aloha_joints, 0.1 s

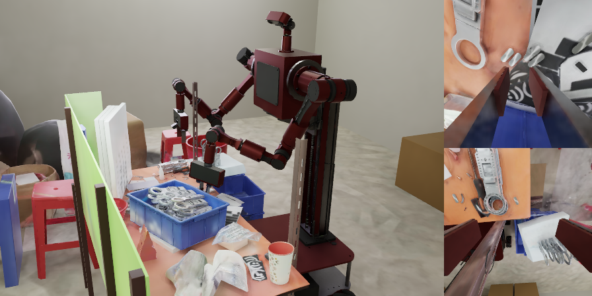R joints 127 -73 -84 -99 13 138 -6, 394 -433 166, 0 -2 -100, 0 -100 2, 92. L joints -93 -124 130 -84 28 101 102, 422 57 44, 14 -3 -99, -64 76 -11, 24. Camera 940 1741 917, -32 -88 -34, -94 34 0
[-1.631, -2.156, 2.272, -1.467, 0.483, 1.758, 1.788, 0.26, 2.224, -1.276, -1.465, -1.730, 0.223, 2.404, -0.099, 1.00]

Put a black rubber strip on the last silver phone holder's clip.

[-1.569, -2.209, 2.188, -1.545, 0.571, 1.819, 1.517, 0.25, 2.224, -1.276, -1.465, -1.730, 0.223, 2.404, -0.099, 1.00]
